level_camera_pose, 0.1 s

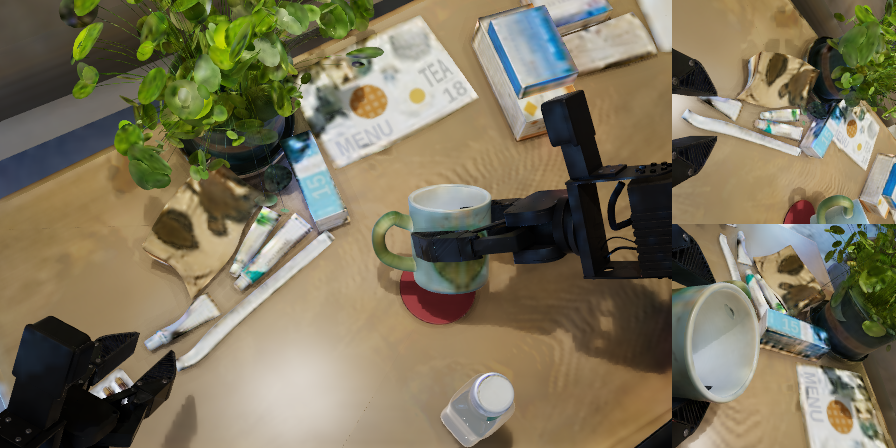R 113 796 322, -73 65 22, 64 53 56, 85. L -187 759 171, 32 71 62, 89 0 -46, 38. Camera 882, 0 92 38, 100 0 0
R528699330427565522564553556085 L453690293532571562589500454038

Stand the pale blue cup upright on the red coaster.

R529699328422559521555549568044 L453690293532571562589500454039
